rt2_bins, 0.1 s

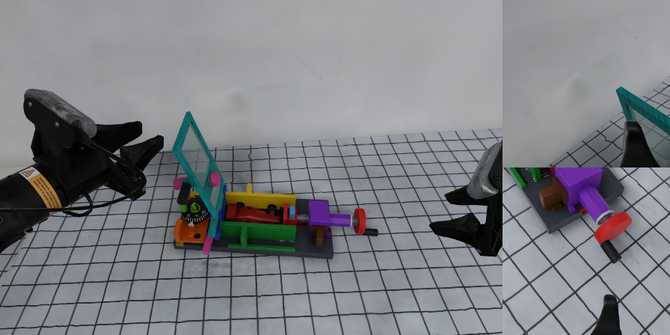R 302 -253 170, 47 46 -76, 76 -64 9, 59. L 354 196 298, 81 -56 -18, -59 -79 -16, 35. Camera 24 39 577, 69 2 -72, -1 -100 -4

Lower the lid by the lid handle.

0 126 126 137 138 122 119 103 124 126 133 115 131 131 162
